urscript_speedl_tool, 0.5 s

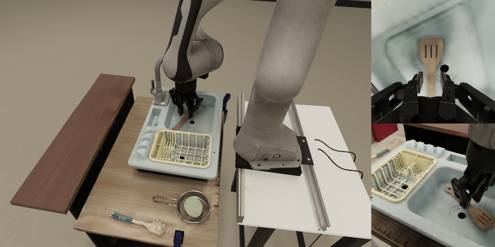R 6 625 672, 0 99 -11, 83 -7 -55, 32. Camera 688, 1 71 70, 100 -1 0

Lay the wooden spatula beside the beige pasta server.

speedl(in_tool([-0.001, -0.001, 0.021, 0.02, 0.01, 0.00]), a=5)
rq_move(160)
